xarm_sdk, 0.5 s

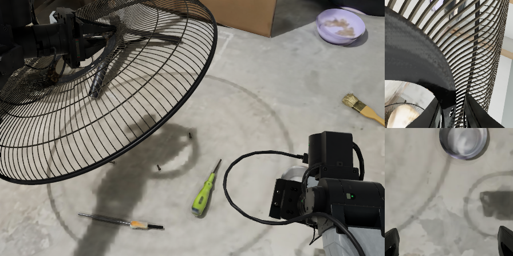R 288 -258 243, 37 2 -93, 3 -100 -1, 85. L 467 188 398, 70 -66 -27, 42 7 90, 20. Camera -26 -137 879, 55 17 -82, 29 -96 0
right.set_servo_cartesian([288.1, -257.9, 242.8, -179.3, -21.8, 1.7])
right.set_gripper_position(736)
left.set_servo_cartesian([466.9, 187.8, 398.5, 106.9, 19.2, 52.2])
left.set_gripper_position(175)

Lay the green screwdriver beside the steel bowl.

right.set_servo_cartesian([326.9, -135.0, 161.6, -180.0, -17.9, -5.1])
right.set_gripper_position(607)
left.set_servo_cartesian([460.8, 201.2, 455.2, 101.1, 21.4, 48.0])
left.set_gripper_position(0)
